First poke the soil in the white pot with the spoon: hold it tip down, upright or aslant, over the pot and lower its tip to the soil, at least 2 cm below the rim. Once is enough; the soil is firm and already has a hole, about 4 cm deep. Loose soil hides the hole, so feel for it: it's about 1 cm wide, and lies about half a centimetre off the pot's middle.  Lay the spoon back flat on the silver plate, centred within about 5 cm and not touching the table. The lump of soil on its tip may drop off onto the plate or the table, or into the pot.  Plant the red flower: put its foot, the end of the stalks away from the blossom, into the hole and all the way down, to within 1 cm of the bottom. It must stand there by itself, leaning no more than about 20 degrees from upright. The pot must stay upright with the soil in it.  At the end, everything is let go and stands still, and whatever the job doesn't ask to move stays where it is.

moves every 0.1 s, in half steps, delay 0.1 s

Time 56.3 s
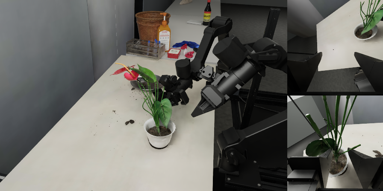C530 R513633448432529433445540574035 L537598393434575495541541582086

R502510498
R500510500
R502510500
R502510500
R500510500
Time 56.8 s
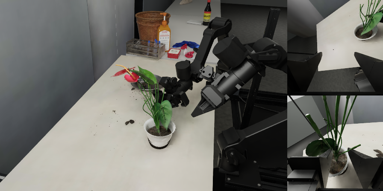C530 R513635447432529433445540573035 L537598393434575495541541582086

R502514498
R502512500
R500510500502500502490
R502512498
R500512500
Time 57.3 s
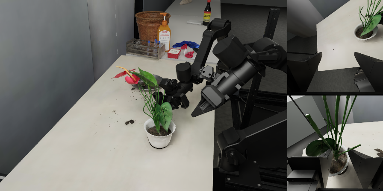C530 R513637447432528433444539573035 L537598393434575495541541582086

R502512500
R502512498504500501490
R500510498
R500510500
R500510500
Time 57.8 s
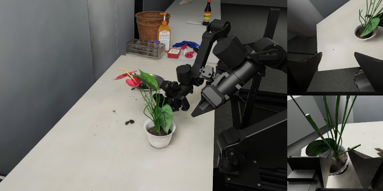C530 R514639447431529433444537574035 L537598393434575495541541582086

R500510502
R500508502
R500508502
R500508502
R500500500
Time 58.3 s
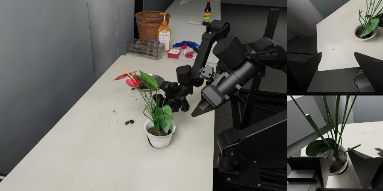C530 R513639447431528433444537574035 L537598393434575495541541582086

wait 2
R502506502
hold
R502506500
R502504500
R502508502
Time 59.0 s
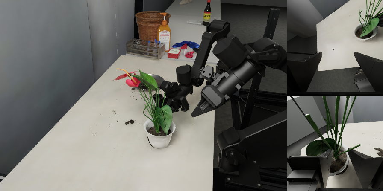C530 R513639447431529434444537574035 L537598393434575495541541582086

R504508501504500501490
R504510499
R502508500
R502506500
R500508500
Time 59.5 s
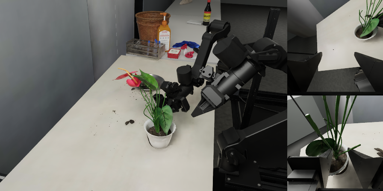C530 R514640447430529434444536575035 L537598393434575495541541582086

R500504500
R500506502
R502506500
R502504500
R502504500
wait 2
R500498502500500500504
R502496502
R502494502500500500514
R504492503500500500505
R502494502500500500511
R500486498
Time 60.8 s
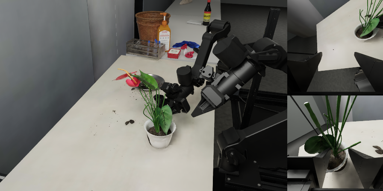C530 R515641448431532435445535575043 L537598393434575495541541582086

R503482505497500504512
R510480510
R516480515498500502506
R515478519498502502506
R517478517
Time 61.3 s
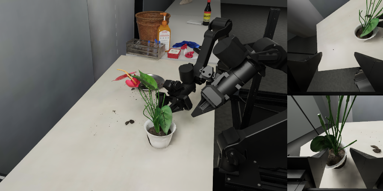C530 R518639450431531435444535575058 L537598393434575495541541582086

R517480517
R510482510
R511482508498500502514
R514478513498500502514
R517478517498500502506
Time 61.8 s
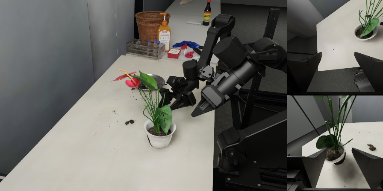C530 R521636453431531435444535575070 L537598393434575495541541582086

R519478518
R517476517
R516478515
R516480515498500502513
R516476515498500502513
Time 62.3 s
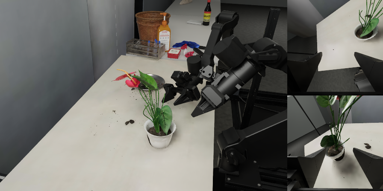C530 R527633458431531434444535575078 L537598393434575495541541582086

R516478515498500502507
R514480513
R512480512
R512480512
R508480510
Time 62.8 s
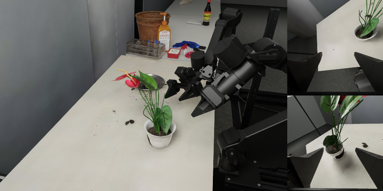C530 R530629462431531434444535575086 L537598393434575495541541582086

R509482508
R507486507
R507484507
R506484503
R504484503
